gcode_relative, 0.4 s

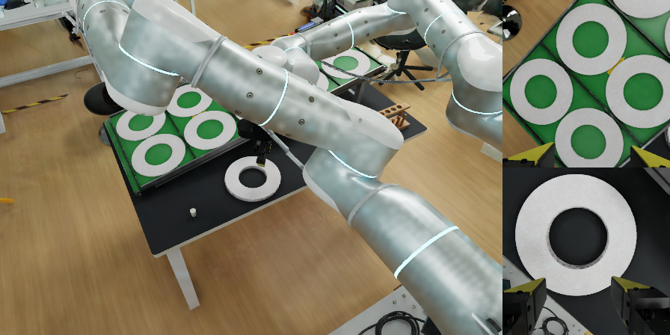R 559 167 129, 0 0 -100, 71 -70 0, 60. L 883 383 345, 0 -1 -100, -71 -71 1, 59. Camera -86 567 958, 57 -31 -76, -49 -87 -1

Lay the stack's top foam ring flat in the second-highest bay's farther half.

T1 G91 G1 X-16.3 Y67.3 Z-74.6 A0.2 B-0.1 C-0.3 S59.3
